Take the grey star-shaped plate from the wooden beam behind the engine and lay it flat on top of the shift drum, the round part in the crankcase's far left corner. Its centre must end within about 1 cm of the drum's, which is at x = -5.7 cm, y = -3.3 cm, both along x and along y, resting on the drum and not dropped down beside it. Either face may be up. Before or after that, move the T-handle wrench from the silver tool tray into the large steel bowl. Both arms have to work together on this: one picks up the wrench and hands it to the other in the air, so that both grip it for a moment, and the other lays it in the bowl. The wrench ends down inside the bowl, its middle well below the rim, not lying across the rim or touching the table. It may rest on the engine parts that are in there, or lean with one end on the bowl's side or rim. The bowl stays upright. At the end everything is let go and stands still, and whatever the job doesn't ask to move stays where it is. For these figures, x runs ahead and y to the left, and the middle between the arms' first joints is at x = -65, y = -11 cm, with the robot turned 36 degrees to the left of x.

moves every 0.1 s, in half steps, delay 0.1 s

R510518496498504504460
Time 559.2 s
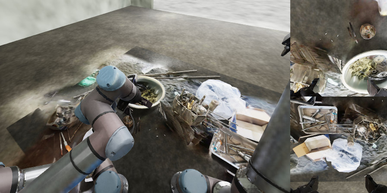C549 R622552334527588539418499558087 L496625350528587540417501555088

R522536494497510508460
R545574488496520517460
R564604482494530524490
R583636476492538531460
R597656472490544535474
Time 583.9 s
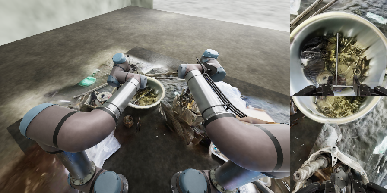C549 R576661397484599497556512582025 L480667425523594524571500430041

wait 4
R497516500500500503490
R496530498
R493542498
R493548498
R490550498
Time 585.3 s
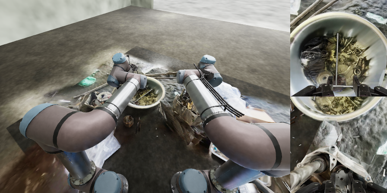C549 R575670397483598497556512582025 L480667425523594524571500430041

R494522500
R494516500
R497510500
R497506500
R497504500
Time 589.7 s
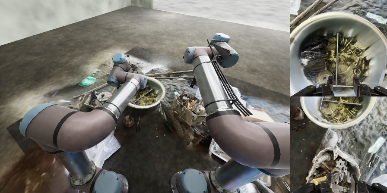C549 R580640398482598497555513582039 L480667425523594524571500430041

hold
hold
hold
hold
hold
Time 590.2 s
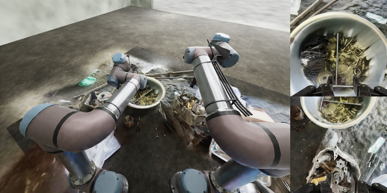C549 R580640398482598497555513582039 L480667425523594524571500430041

hold
hold
hold
hold
hold
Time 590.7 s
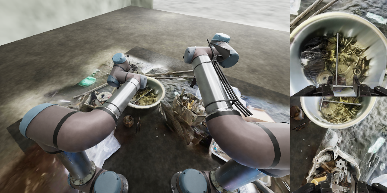C549 R580640398482598497555513582039 L480667425523594524571500430041

done
